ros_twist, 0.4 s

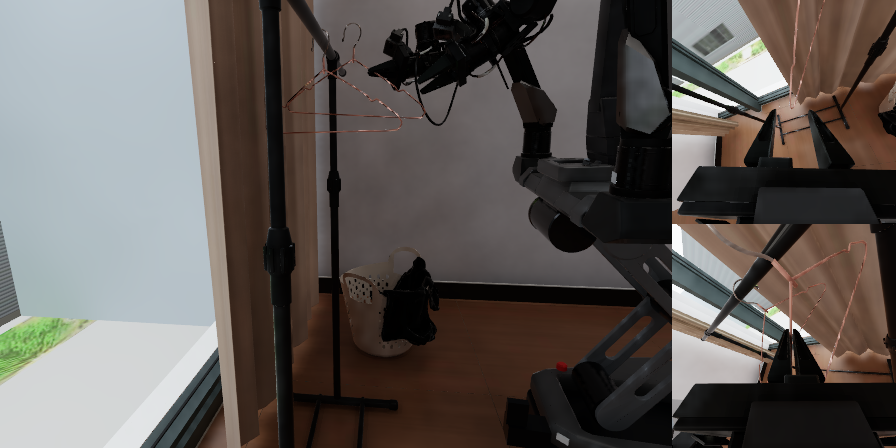R 489 -24 490, 86 48 -15, 27 -69 -68, 4. L 356 176 439, 85 7 -52, -14 -92 -37, 41. Camera 360 1087 361, 20 -95 -24, -98 -20 -1

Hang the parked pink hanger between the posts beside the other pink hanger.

right_twist: {linear: {x: 0.022, y: 0.007, z: -0.004}, angular: {x: 0.00, y: 0.00, z: -0.04}}
right_gripper: {position: 0.000}
left_twist: {linear: {x: 0.000, y: 0.000, z: 0.000}, angular: {x: 0.00, y: 0.00, z: 0.00}}
left_gripper: {position: 0.042}
